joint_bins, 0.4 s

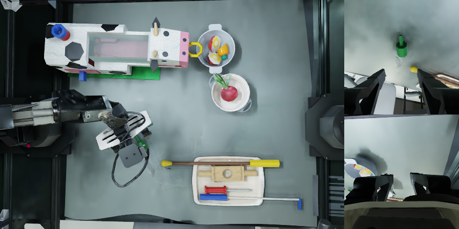R joints -74 33 -24 20 106 22, 373 -277 144, -49 19 -85, -10 -98 -16, 27. L joints 9 -4 38 -36 54 90, -49 147 91, -46 -18 -87, 47 -88 -6, 54. Camera 9 3 859, 3 5 -100, 0 -100 -5

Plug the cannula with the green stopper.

128 128 128 128 128 128 113 88 143 94 196 151 46 225
